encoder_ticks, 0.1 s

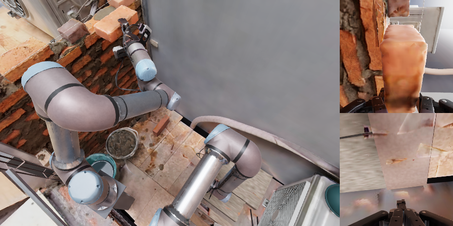R joints 83 -7 112 -228 -94 8, 557 -193 278, 54 -14 -83, 26 97 1, 0. L joints 77 -68 107 -219 -22 90, 636 482 1015, 58 81 0, -1 1 100, 48. Camera 77 -87 1588, 41 24 -88, 50 -87 0
2995,1967,3328,-550,978,2135,0,2926,1274,3266,-445,1796,3070,48

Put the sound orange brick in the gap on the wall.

2995,1967,3328,-550,978,2135,0,2935,1280,3259,-446,1788,3075,8
